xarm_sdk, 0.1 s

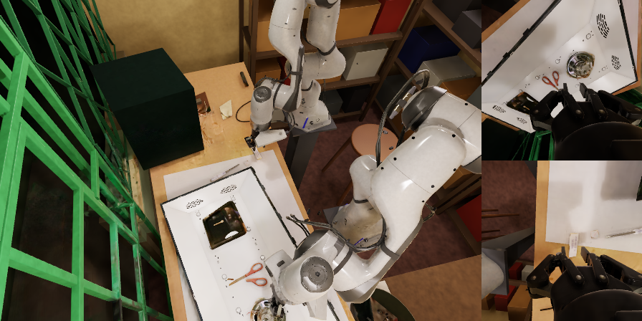R 274 -143 59, -1 -1 -100, 98 18 -1, 46. L 396 499 194, 16 -7 -99, 42 91 0, 38. Camera 522 613 1147, -11 -54 -84, -98 21 0
right.set_servo_cartesian([273.7, -142.8, 58.5, -179.3, 0.6, 100.2])
right.set_gripper_position(439)
left.set_servo_cartesian([396.0, 498.8, 194.1, 179.9, 9.9, 155.4])
left.set_gripper_position(364)

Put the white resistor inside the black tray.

right.set_servo_cartesian([281.3, -144.8, 51.4, -179.8, 0.5, 99.9])
right.set_gripper_position(436)
left.set_servo_cartesian([396.1, 498.7, 194.1, 180.0, 9.8, 155.4])
left.set_gripper_position(362)
